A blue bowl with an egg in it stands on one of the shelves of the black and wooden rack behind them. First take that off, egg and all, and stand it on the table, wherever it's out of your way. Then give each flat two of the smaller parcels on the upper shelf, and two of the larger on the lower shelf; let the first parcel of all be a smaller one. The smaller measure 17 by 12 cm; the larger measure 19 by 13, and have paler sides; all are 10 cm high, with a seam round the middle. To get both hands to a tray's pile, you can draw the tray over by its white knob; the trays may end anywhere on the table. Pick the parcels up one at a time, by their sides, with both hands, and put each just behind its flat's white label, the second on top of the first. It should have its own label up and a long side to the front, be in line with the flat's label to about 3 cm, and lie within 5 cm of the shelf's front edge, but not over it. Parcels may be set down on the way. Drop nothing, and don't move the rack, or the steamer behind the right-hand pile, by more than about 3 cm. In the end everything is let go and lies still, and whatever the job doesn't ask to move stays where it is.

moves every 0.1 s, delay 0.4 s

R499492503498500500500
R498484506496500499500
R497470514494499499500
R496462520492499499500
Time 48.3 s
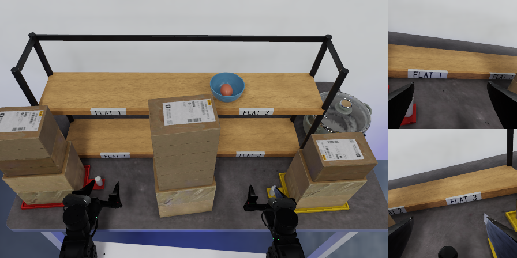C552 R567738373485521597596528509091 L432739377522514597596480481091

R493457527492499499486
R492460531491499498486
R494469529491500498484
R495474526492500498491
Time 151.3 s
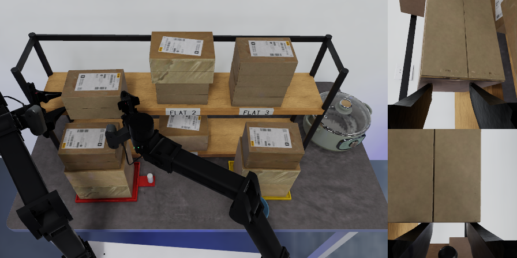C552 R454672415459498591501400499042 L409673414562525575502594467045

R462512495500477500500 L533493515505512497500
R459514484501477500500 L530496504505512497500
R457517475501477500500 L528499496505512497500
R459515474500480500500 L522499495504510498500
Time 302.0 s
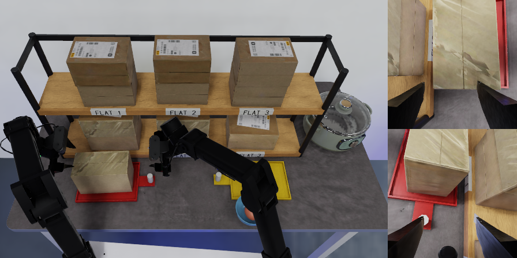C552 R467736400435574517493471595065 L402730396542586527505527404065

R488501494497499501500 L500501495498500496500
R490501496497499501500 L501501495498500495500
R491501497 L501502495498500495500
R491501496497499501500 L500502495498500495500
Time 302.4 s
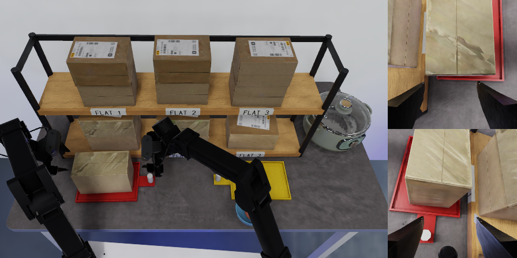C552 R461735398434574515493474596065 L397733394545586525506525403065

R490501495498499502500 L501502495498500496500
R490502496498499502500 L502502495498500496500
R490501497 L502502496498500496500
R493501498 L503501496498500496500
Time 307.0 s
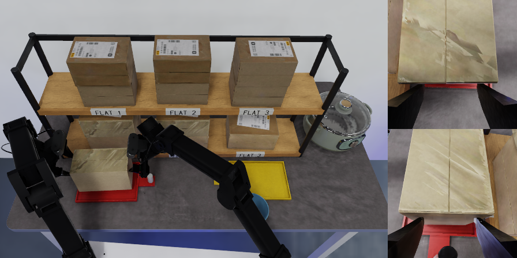C552 R451738395435576502494492599065 L401738392549587512507509401065

R508461488512491515500 L565468506513502483500
R509464487513490515500 L567470505514504482500
R510467487513490514500 L568473504514505481500
R510468488514489514500 L568474503514506481500
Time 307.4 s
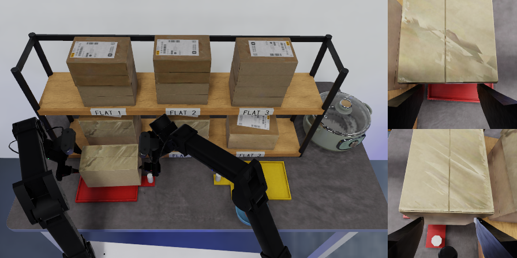C552 R462732395433574508493483598065 L411731392546587520507518402065

R511470487514489514500 L568475502514507481500
R511472486514489514500 L568476500514509482500
R511473485515488514500 L567478498514510483500
R511474484515487514500 L566479497514510483500
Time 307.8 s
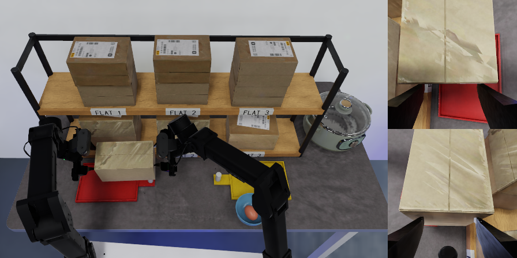C552 R475727396431571517494471596065 L425727393545584530506531405065

R510473483516487514500 L566480496515511484500
R509473482516486514500 L564480495515512485500
R509474481516486514500 L562480494516512485500
R508474480517485514500 L561480493516513485500
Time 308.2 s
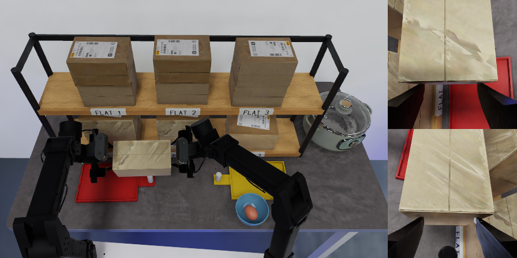C552 R490726397431567528495458590065 L440724393548578540505544410065

R507474479517485513500 L560480493517513486500
R506474479518484513500 L559479492517513487500
R505475479518484512500 L557479491517513487500
R504476479518484511500 L556478491517513487500
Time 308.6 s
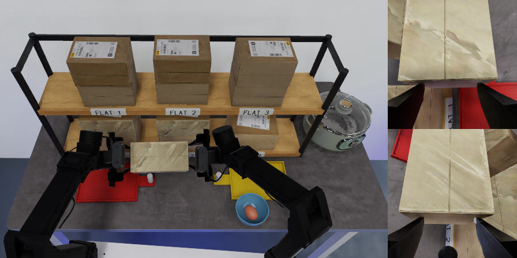C552 R505726396430561538497444583065 L455724392552569550503557418065

R504476478518484510500 L555478490517513487500
R503477478518483510500 L555477489518513487500
R503478479518484509500 L554478489518513487500
R503480479518484509500 L553478489518514488500
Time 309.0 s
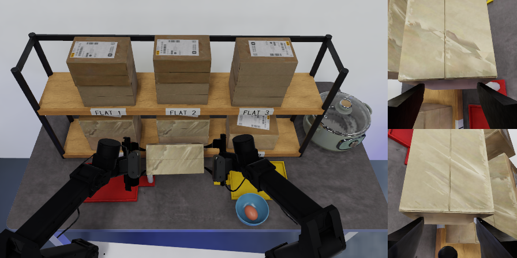C552 R518726395430553548498431573065 L468724391555560558501570428065

R502480479519484508500 L553476489518514488500
R502480480519484507500 L552476488518514489500
R502480480519484506500 L552476487518513489500
R501481480519484506500 L552476487517514489500
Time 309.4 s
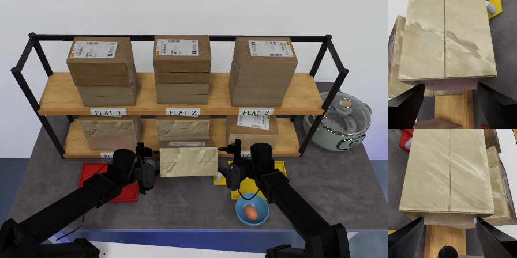C552 R529726394431544557499420560065 L479725391558548566500580441065

R501482481519485505500 L552476486517514490500
R501483481518485504500 L552477486517514490500
R501483481518485503500 L553477485517514490500
R500484481518484503500 L553477484517514491500
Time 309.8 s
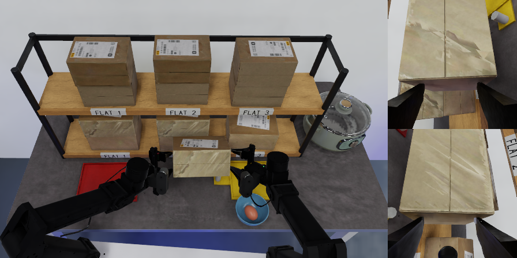C552 R540725393433533566500411545065 L490725391560536571500589455065

R501485482518485503500 L554476484517514492500
R501485483518485502500 L554475484517514493500
R501486483517486501500 L555476484517514493500
R501486483516486500500 L555476483517514493500
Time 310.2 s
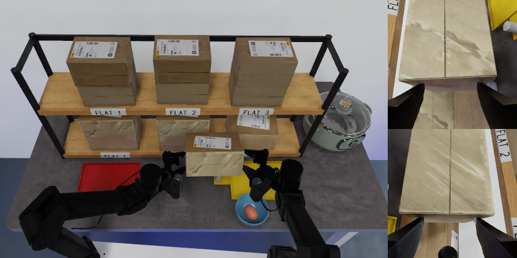C552 R551725394437523574500404530065 L501725392561524576499595470065

R499488483514485499500 L555477483516514493500
R494489482512484499500 L551479482514514495500
R487492481510483499500 L544481480512514495500
R482494481508482499500 L539482479510514496500
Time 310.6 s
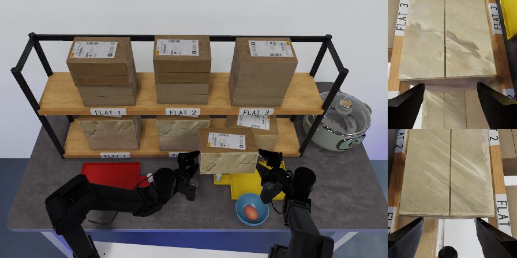C552 R563724395443510582501401513065 L513724394561512578499599486065

R480495482506482498500 L537483479509513496500
R478495482505482497500 L536483478508514496500
R476497482504481497500 L534484478507514496500
R474499482503481497500 L532485477506514497500
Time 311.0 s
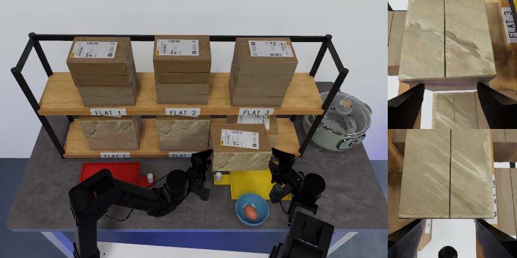C552 R573722396449501586500400501065 L523722396562502579499600498065

R473499482503481497500 L531486477506514497500
R473499483503481497500 L531486476506514497500
R473500483503481496500 L532487476506514497500
R473500483503481496500 L531487476506515497500
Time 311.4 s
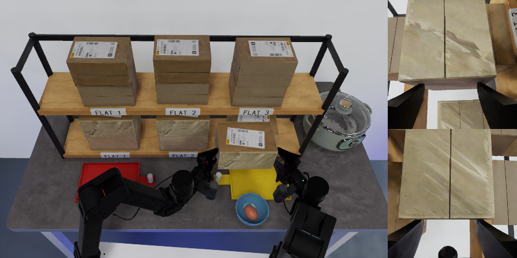C552 R577721397452496588500400496065 L527721396561498579499600503065

R470500483502480496500 L528488476505515497500
R467500483501480495500 L526488476505515497500
R466501483500480495500 L525488475504515497500
R466502483500480496500 L525489475504515497500
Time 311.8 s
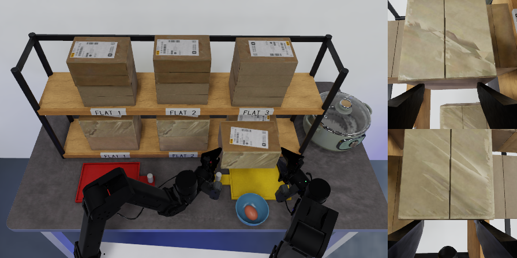C552 R580720397454494589501400493065 L530721397560496580498600506065

R466503484500480496500 L525489475504515497500
R466502484500480496500 L525489475504515497500
R466502483500480496500 L524489475503515497500
R466502483500480496500 L524488475503515497500
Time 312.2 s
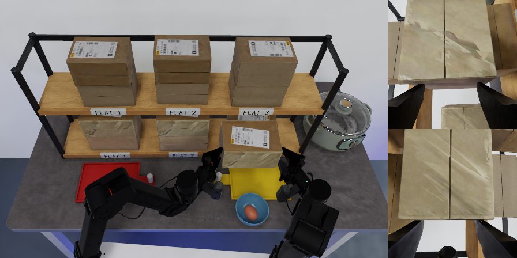C552 R581720397454493589500400492065 L531720397560495580499600507065

R469503492500480496500 L528489484503514497500
R472503500500479496500 L531490492503513497500
R474502509500479495500 L535490502504512497500
R474501514500479495500 L537489507504512497500
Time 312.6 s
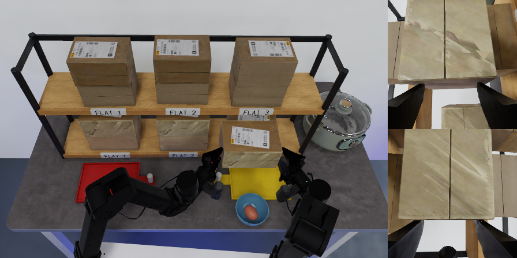C552 R581720397454492588500400492065 L531720397560495580499600508065

R474502517500479496500 L538489509503512497500
R475503517500479496500 L539490507503513498500
R475502517500480496500 L541490506503513498500
R475501518500480496500 L542490506504513497500
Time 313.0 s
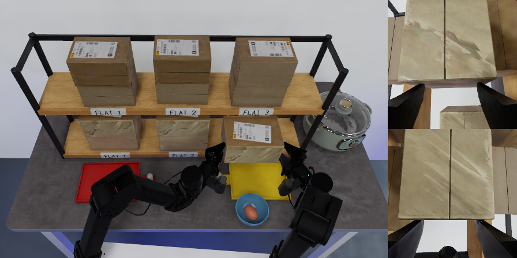C552 R584720404453492588500400492065 L533720404557494582499600508065

R474502519500480496500 L542490506504514497500
R472502519500480496500 L542490506503514498500
R471502518500480497500 L542490506503515498500
R471502519500480497500 L542491505503515498500
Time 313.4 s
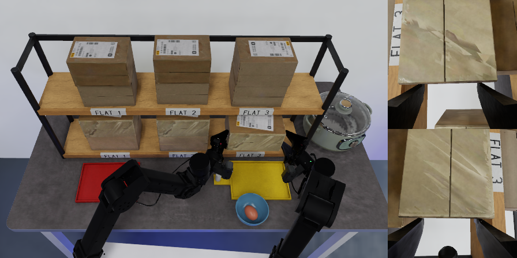C552 R587720416450493586500400491065 L537720417552494585499600508065

R469505511500481497500 L541495496503516498500
R467508503500481497500 L539498487503517498500
R465513495500482497500 L537503479504518498500
R464516491500482496500 L536505475504518498500
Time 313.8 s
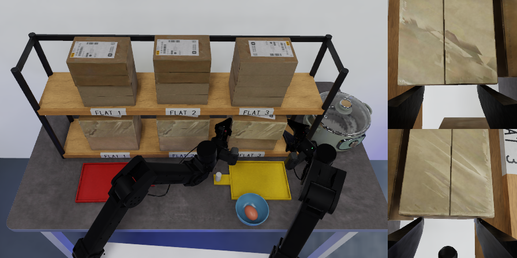C552 R591720429448492585500400491065 L540720431547493588499600508065

R467512490500485497500 L532502476504516498500
R470508491500487498500 L527499478503514498500
R477507495499491499500 L519499484502509498500
R483506498498494500500 L513499489501506498500
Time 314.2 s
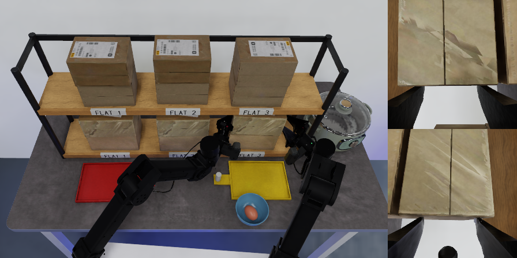C552 R592723434446493584500400492065 L542723436546494589498600507065

R488505500498497500500 L509499492501503499500
R487505500498496500500 L509499492501503499500
R492505500498497501500 L505499493501502498500
R496505500498498501500 L502498494
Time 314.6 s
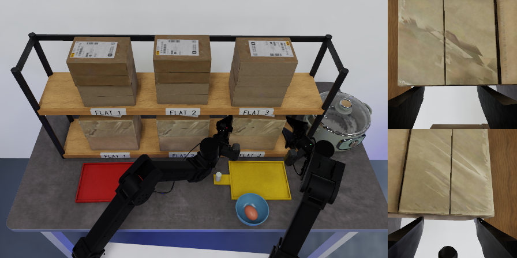C552 R592724434447492584499401490065 L542724436545493589499600508065

R498504500 L500497496501501498500
R500503500498499501500 L498497497
R503503500498501502500 L496496499501499498500
R505503501498502502500 L494495501501498497500
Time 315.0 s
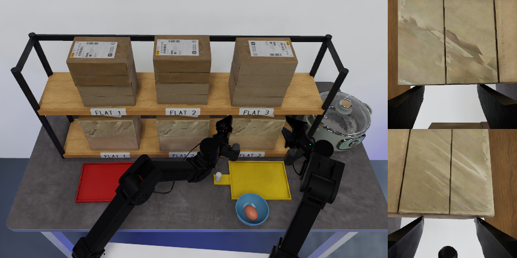C552 R592725435447492585499401490065 L541725436544493589498600508065

R506502501498502502500 L492494503501497497500
R505502501498502501500 L492494503501497497500
R504502501498502501500 L493494502501497496500
R503502501498502501500 L495494501501497496500
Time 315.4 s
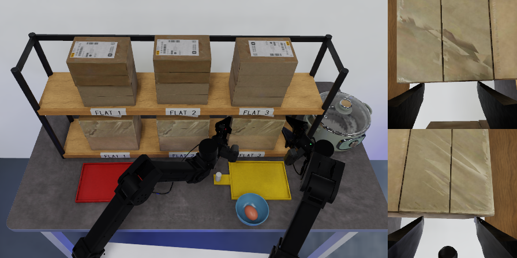C552 R592725435446492584499401490065 L541726436545494589498600508065

R503502501 L495494502502497496500
R503501501 L496493501502497496500
R503501501 L496493501501498496500
R503500501 L497497501
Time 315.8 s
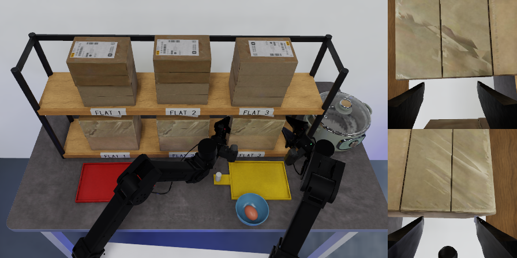C552 R593725435446492584499400491065 L540726436545495589497600507065

R502500500 L499498501
L499498500
hold
hold
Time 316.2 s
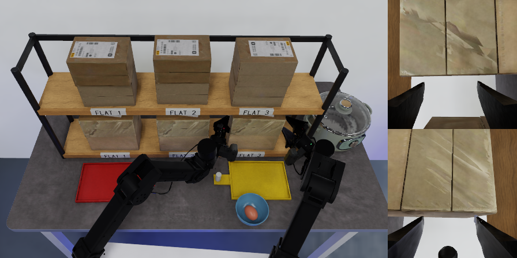C552 R593726435447493584500400491065 L539725436543493590499600508065

hold
hold
R502496493 L498496493
R503491486 L496492486500499501500
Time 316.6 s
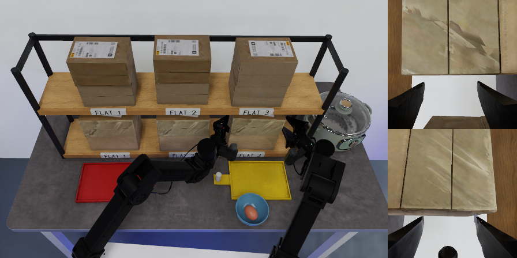C552 R593726435448493585500400492065 L539724436543492590501600508065

R505486479 L496485478
R504484474499498501500 L496483473500499501500
R504482472499497501500 L496482471
R503482472499497501500 L497483471
R502482473 L497482473
R501481474 L497481474
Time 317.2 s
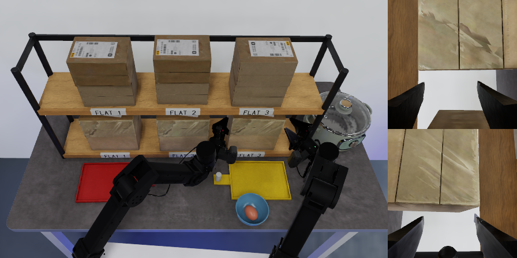C552 R595722430449493586499400491065 L537721430542493590500600508065

R501479475 L497479476
R502479475 L497479476
R502480475499499502500 L497479477500501501500
R501480476 L496479477
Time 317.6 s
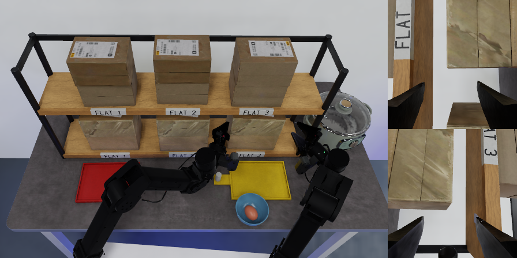C552 R597714419448493585499400491065 L536713419542493590501600508065

R500482480 L497483481
R500485483498499501500 L498487484
R499493490 L499495492
R499499496 L500500497
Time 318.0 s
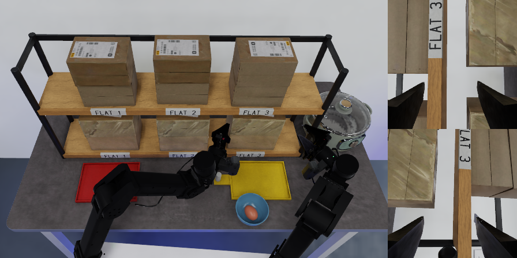C552 R599706410448492585500400491065 L535704410542492590502600508065

R499502500 L500503500
L500502500
hold
hold
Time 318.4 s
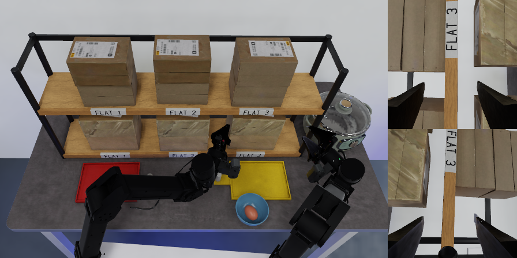C552 R600700405448492585499400490065 L534699405542491590502600509065

hold
hold
hold
hold
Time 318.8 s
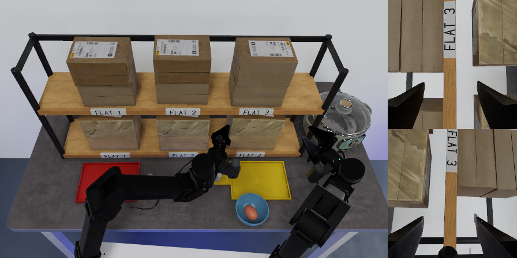C552 R600701405448493585500400492065 L534699405542492590501600508065

hold
hold
hold
hold
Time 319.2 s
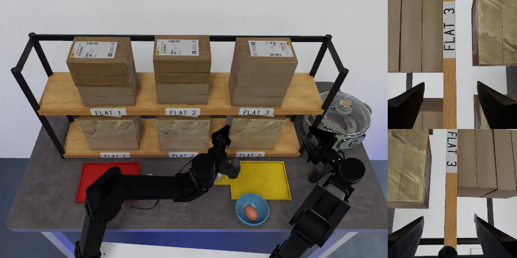C552 R599701405448493585501400492065 L534699405542492590500600508065

hold
hold
hold
hold
